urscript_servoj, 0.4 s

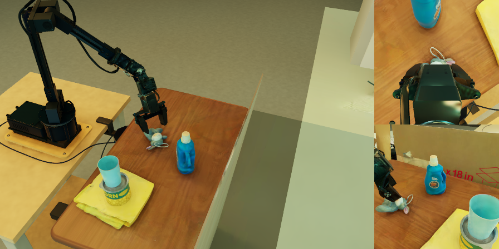R joints 28 -1 42 -34 41 88, 261 76 67, 35 -22 -91, -57 -82 -2, 48. Camera 600 -584 730, -26 70 -67, 94 35 0
servoj([0.4834, -0.0232, 0.7348, -0.5978, 0.7117, 1.5311])
rq_move(17)

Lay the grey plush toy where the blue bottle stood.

servoj([0.4828, 0.1155, 0.7852, -0.7445, 0.5697, 1.7098])
rq_move(15)
